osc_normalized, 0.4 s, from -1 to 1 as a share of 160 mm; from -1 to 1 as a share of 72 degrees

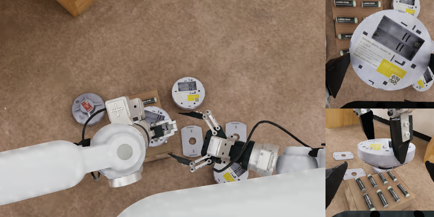R 336 -25 227, 48 85 -20, 87 -43 26, 97. L 359 20 215, 32 -26 -91, -1 -96 27, 96. Camera 102 37 1192, 30 -5 -95, -16 -99 0

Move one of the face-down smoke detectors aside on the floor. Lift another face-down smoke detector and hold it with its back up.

[0.020, 0.029, -0.010, 0.017, -0.007, -0.011, -1.00, -0.002, -0.003, -0.001, 0.003, 0.000, 0.001, -0.12]
